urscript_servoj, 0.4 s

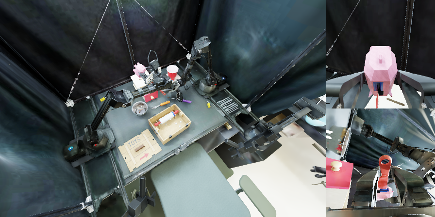R joints -26 22 58 -34 -94 -112, 62 -58 157, -16 97 21, -43 -26 87, 22. L joints 1 44 -38 83 112 -99, 206 10 258, 91 40 -7, 40 -92 -1, 49. Camera -434 216 837, 45 -26 -85, -50 -87 0
servoj([-0.4472, 0.3795, 1.0116, -0.5850, -1.6452, -1.9507]) # right
rq_move(166) # right
servoj([0.0217, 0.7713, -0.6603, 1.4400, 1.9505, -1.7302]) # left
rq_move(53) # left

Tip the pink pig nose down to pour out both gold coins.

servoj([-0.4614, 0.3746, 1.0012, -0.5896, -1.6414, -1.9359]) # right
rq_move(254) # right
servoj([0.0213, 0.7666, -0.6606, 1.4394, 1.9483, -1.7290]) # left
rq_move(225) # left
